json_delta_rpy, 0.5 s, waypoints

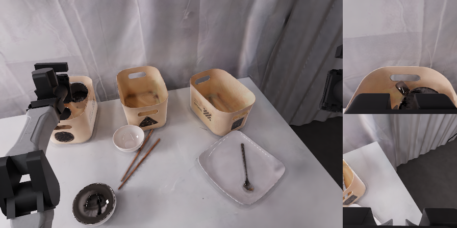R 299 -472 259, 63 -38 -67, -52 -85 -1, 21. L 722 268 134, 94 -6 -33, -10 -99 -8, 5. Camera -24 63 703, 67 -19 -72, -27 -96 0

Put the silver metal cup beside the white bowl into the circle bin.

{"right": {"position": {"x": -0.4, "y": 0.3, "z": 0.7}, "rotation": {"roll": 0.0, "pitch": 0.2, "yaw": 0.6}, "grip": 0.30}, "left": {"position": {"x": 5.0, "y": 4.6, "z": -31.9}, "rotation": {"roll": 1.8, "pitch": 0.8, "yaw": 6.0}, "grip": 0.00}}
